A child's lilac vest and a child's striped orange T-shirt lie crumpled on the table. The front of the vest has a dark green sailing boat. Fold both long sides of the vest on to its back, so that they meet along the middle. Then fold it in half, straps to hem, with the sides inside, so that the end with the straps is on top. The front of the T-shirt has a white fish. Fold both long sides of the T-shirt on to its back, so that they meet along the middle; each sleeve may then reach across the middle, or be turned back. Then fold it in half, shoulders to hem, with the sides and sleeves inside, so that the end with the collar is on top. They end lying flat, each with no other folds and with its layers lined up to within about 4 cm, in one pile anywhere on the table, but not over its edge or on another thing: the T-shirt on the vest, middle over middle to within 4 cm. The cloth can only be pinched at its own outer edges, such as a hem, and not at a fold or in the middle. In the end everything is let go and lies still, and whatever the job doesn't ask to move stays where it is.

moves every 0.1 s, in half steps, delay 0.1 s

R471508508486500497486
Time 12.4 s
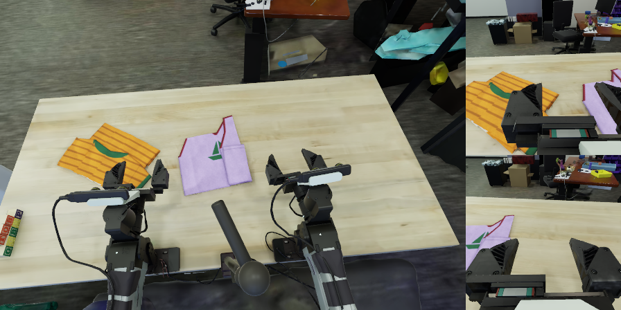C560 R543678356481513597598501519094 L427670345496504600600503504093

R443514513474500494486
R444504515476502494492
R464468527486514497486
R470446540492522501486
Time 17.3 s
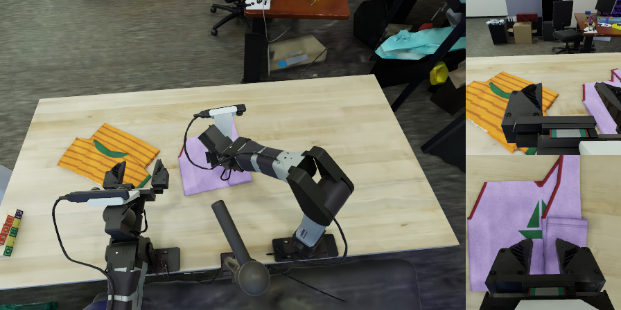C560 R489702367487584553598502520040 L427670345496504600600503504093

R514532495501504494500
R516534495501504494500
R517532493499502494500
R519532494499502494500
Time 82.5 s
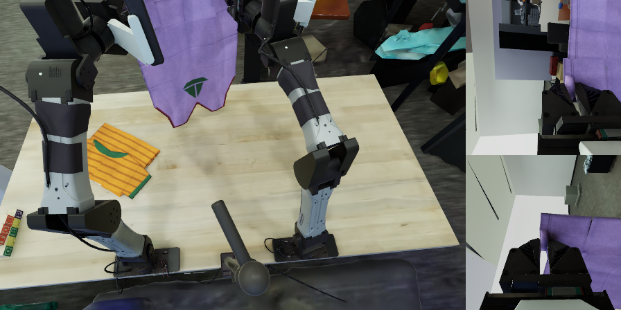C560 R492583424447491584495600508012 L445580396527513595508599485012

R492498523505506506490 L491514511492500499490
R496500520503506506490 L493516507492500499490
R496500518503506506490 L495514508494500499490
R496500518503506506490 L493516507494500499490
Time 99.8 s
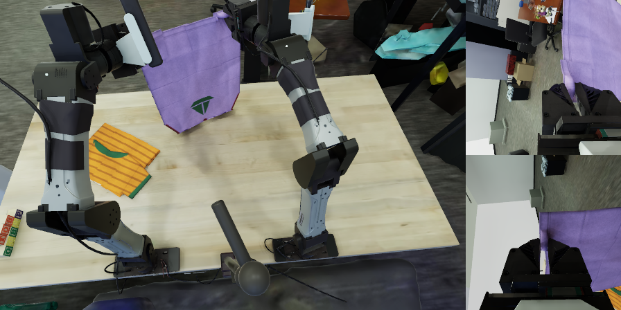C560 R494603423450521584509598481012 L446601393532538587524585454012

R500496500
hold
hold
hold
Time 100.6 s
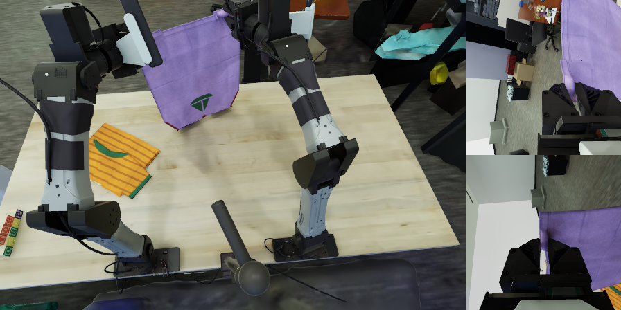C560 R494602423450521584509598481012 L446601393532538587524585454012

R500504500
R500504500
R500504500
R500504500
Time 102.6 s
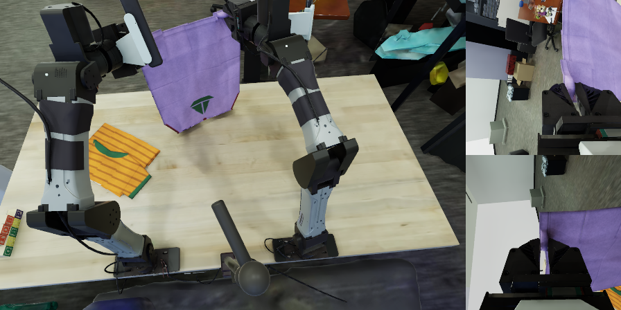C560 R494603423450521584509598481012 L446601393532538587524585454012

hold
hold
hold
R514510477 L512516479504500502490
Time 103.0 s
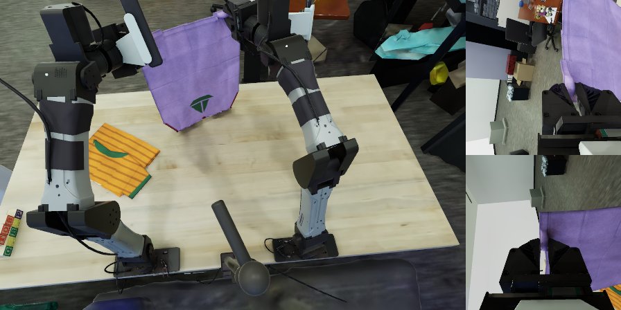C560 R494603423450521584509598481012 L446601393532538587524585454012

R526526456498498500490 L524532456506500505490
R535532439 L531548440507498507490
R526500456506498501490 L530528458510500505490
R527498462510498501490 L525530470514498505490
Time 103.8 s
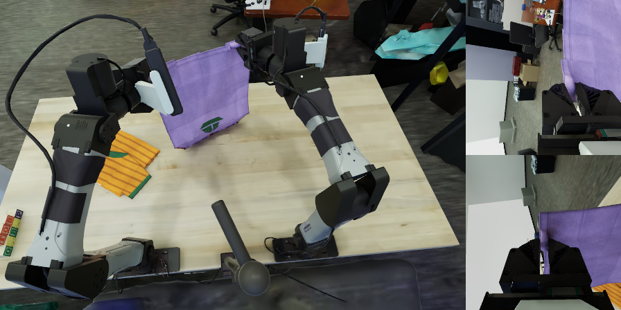C560 R503615406450528582512596474012 L454613376531534589519589459012

R525524464502498498490 L523538472512494505490
R532542451 L532560459510496505490
R525528466500500498490 L523550470508496505490
R523526466500498498490 L516544473510494503490
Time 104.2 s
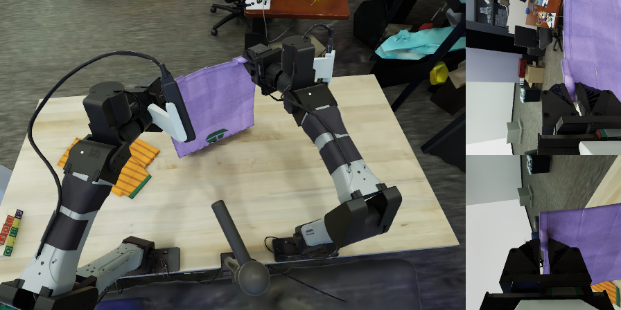C560 R508622398451530581513595472012 L460619368531530590516592464012

R525528464500498498490 L521544470510492505490
R534548451496498496490 L532560457510494505490
R525536464 L521546470506494505490
R523532464 L512546473504490502490
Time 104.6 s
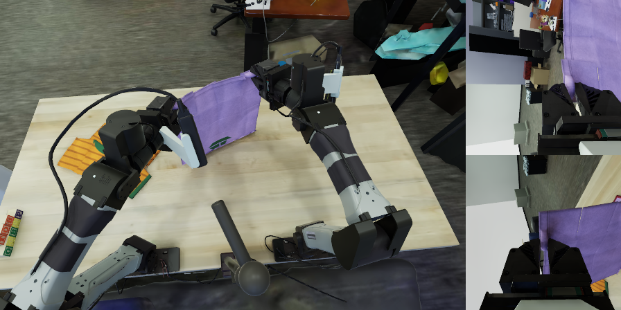C560 R513627390451532581514595471012 L466625360532526591513594469012

R522542460 L515550471502488500490
R528556454 L521566462498490500490
R521540468 L517560469496492500490
R516526477 L506550480498488500490
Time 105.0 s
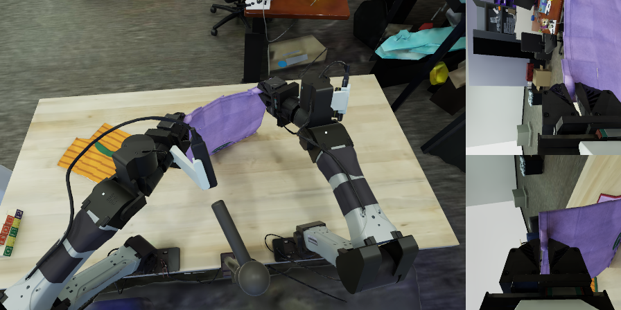C560 R518635381452533581515594470012 L470631352533524591512595471012

R512522483 L505546484498488500490
R512526483 L510548483498490500490
R509522485 L507544487496492500490
R507516491 L501540492498490500490
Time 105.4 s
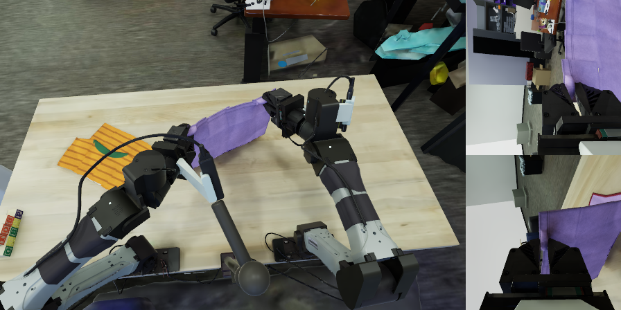C560 R521638377452533581515594470012 L473635348532523592512595472012

R505512494 L501536494498492502490
R504512496 L503536494498494502490
R504514496 L504534496496494502490
R504514496 L505536494496494502490
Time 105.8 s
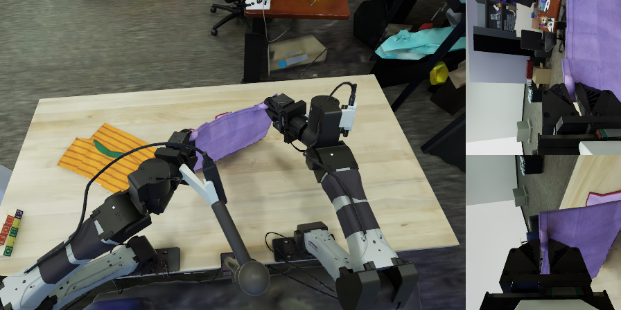C560 R522641374451532581515595471012 L473637345530523593513595472012

R504514496 L506536495496496502490
R502510502 L504534496496496502490
R499506506 L500530502496496502490
R499502508 L500526504
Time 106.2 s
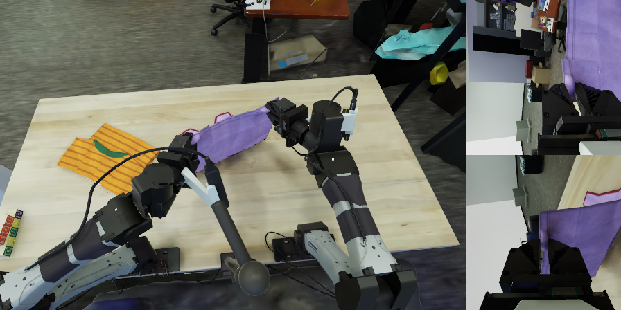C560 R523642372451532581515595471012 L474639344530523593514595472012

R499502508 L500526504
R499504508 L502528504496496504490
R499504508 L502528504496496504490
R499504508 L502524502
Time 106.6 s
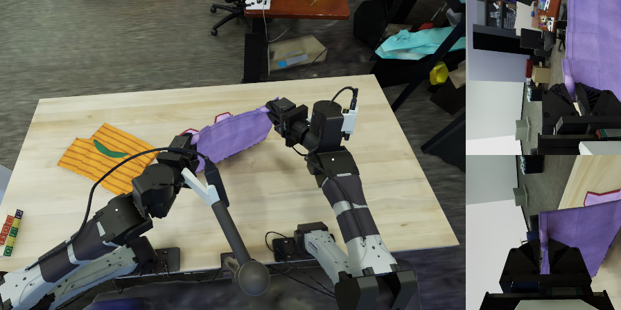C560 R523642372451532581515595472012 L474639344529523593514595472012

R499506508 L502516502
R499506506 L502510502
L502502500
hold
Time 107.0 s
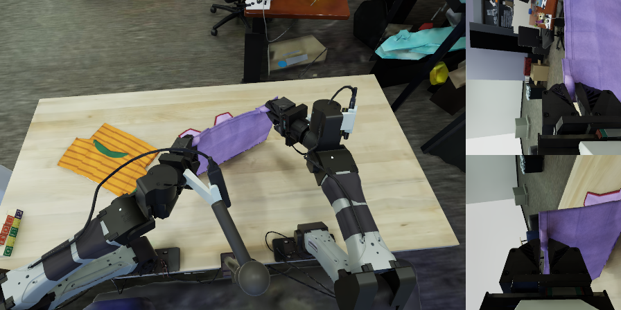C560 R523643373450532581515595472012 L474642344528524593513595471012

hold
hold
hold
L500500500500500500517
L500500500500500500517
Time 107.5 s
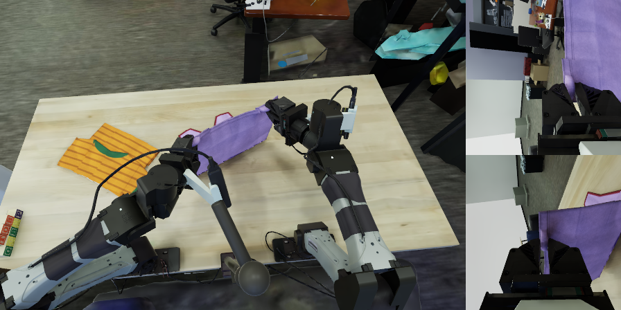C560 R523643373450532581515595472012 L474642344527524593513595471012

L500500500500500500515
hold
hold
hold
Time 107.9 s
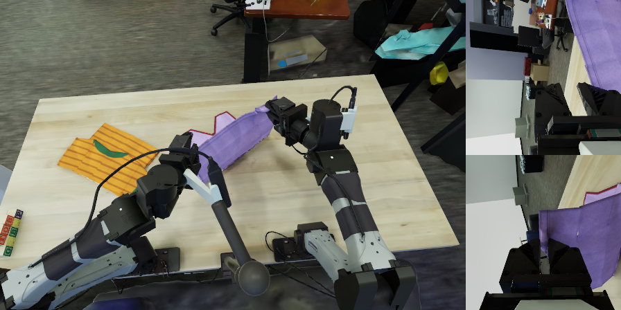C560 R523643373450532581515595472012 L474642344527524593514595471028

hold
L482492480500512502511
L461482459500524500511
L447476441500534502506
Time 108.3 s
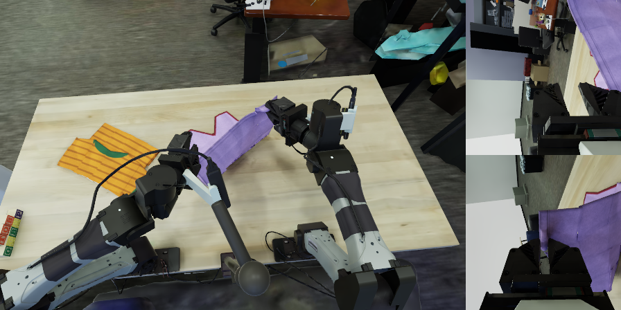C560 R523643373450532581515595472012 L473640343529523593514595472036

R527512492498498500490 L453484458497528506500
R552524484 L478502478493524513500
R570536478496494498490 L494508497491522515500
R538528473496490498490 L500508496493518511500
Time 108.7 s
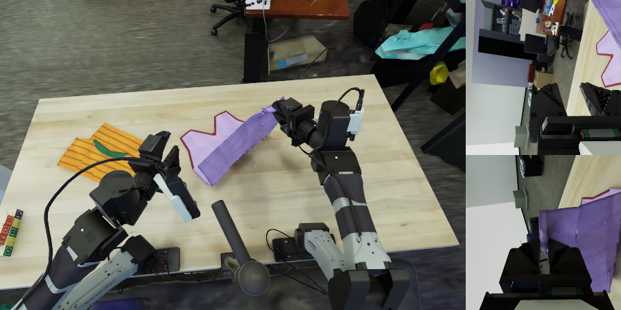C560 R530645374453532582514595471012 L462635340535519592516595474038

R527528468496482500490 L498492496495518508500
R529534466496480500490 L494482497497516506500
R547546464492480499490 L484474503500514504500
R529540470492482499490 L492480499500512504500
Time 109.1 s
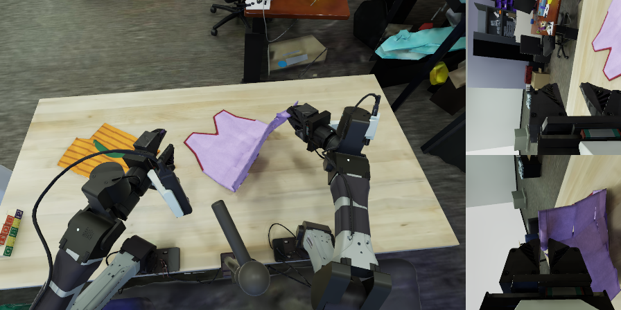C560 R541649372453533582515594471012 L458634342536522591514595471038

R519542468488478499490 L498498496492510499500
R523542466486476495490 L494510497484504497500
R541546465484476495490 L480516502481496492500
R526526472488480495490 L482512502483496492500
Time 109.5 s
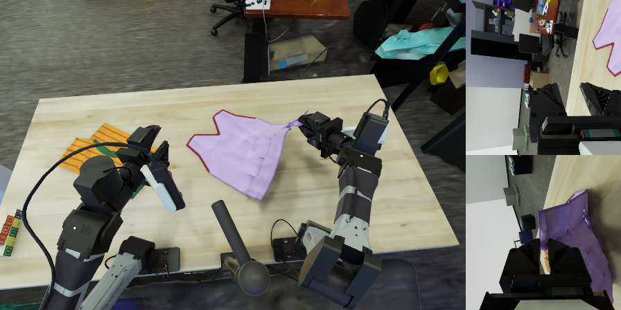C560 R551657369451540577519592465012 L455634343535525590515594469038

R519522470490476495490 L482512500483494490500
R521524466490476495490 L480512502481494488500
R537534467488476495490 L471514506479488486500
R523526470490482499490 L480510502483492488500
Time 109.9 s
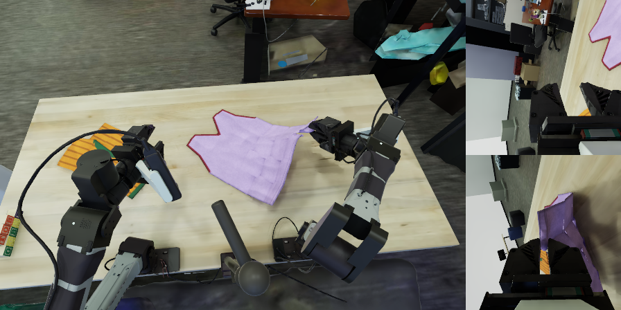C560 R560664367449547572526588461012 L450637346530530590521590463038

R515526469492478499490 L484514501481494488500
R521526470494476501490 L478514502481492486500
R538534473494476501490 L469514507477488484500
R520524476495482506490 L482510502483492486500
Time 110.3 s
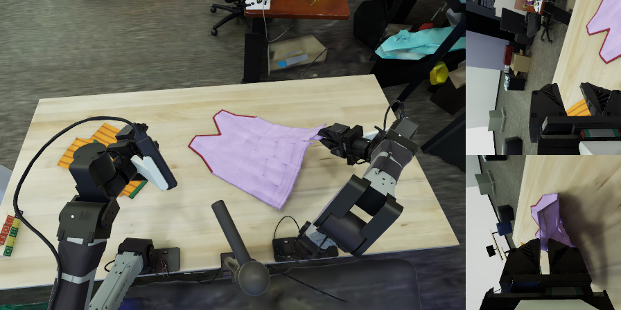C560 R569671365447553566533585458012 L445639348525537590529586457038

R514522475496480504490 L486510501481492486500
R520522476496480504490 L482512500481492486500
R542534480492480503490 L472512504479486484500
R524528478490484505490 L480510500483490486500
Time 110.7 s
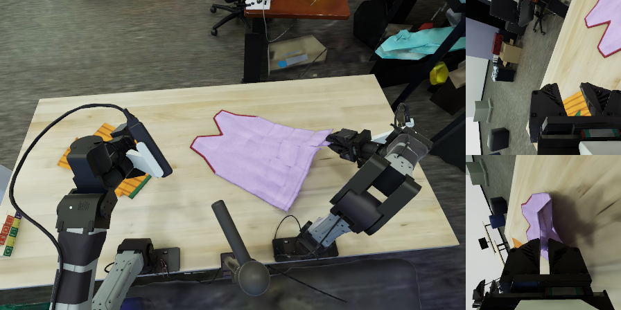C560 R577678364443555561538583460012 L440642350520543588537580453038

R518528475490482503490 L482512498483492486500
R522528476490482503490 L478510500481490486500
R540540479488482503490 L471512506479486484500
R524532478487486507490 L484510503483492486500
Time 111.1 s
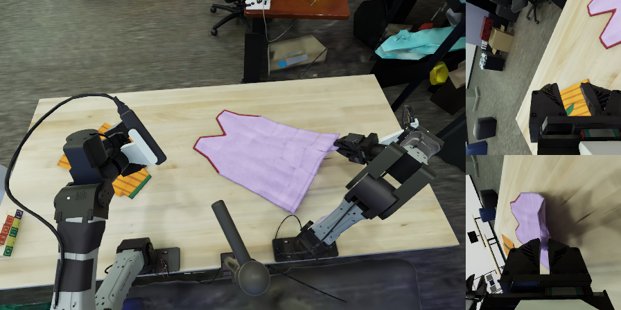C560 R586685363442559556545581462012 L435644352515549586545574450038

R518532477485484507490 L484514501481492486500
R522530478486482505490 L480514500481490484500
R538538483484480505490 L474508504481486484500
R520530480483486507490 L482504498485492487500
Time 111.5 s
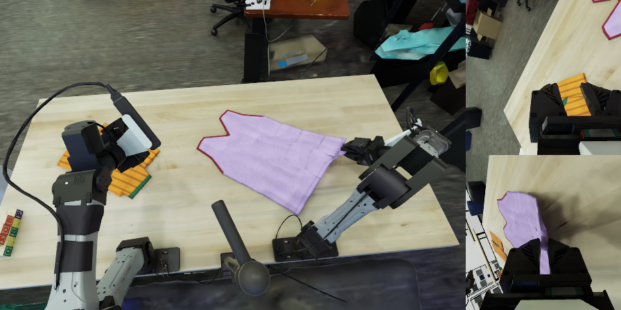C560 R594693363441563550552577464012 L431648355511557581553566446038

R516528477481486506490 L484508499483492486500
R512522477481486506490 L484508497483492484500
R521522484482486504490 L484508501483490484500
R516524481481488506490 L486508499485492487500
